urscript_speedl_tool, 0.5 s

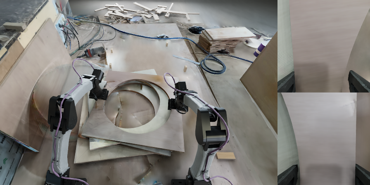R 257 807 540, 4 94 34, 99 0 -12, 69. L -239 802 611, 4 97 26, 99 0 -14, 63. Camera 886, 1 77 64, 100 -2 0

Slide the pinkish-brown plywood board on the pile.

speedl(in_tool([0.102, -0.050, -0.008, 0.10, 0.15, -0.20]), a=5) # right
rq_move(94) # right
speedl(in_tool([-0.004, -0.031, -0.044, 0.05, 0.15, -0.20]), a=5) # left
rq_move(115) # left
